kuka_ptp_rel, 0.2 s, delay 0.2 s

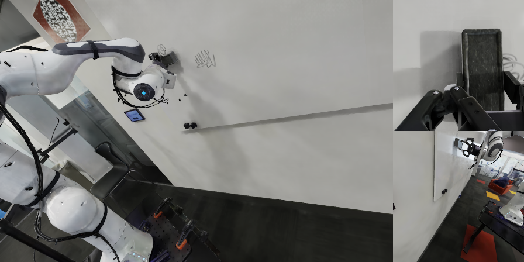R joints 12 -7 -2 -129 130 134 -49, 638 224 720, 71 70 3, 0 -4 100, 48. Camera 192 -661 829, 36 81 -47, 66 -57 -48

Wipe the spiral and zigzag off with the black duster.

PTP_REL {A1 0.14, A2 -0.25, A3 0.19, A4 1.45, A5 -1.33, A6 1.36, A7 1.98}
GRIP(8.0)
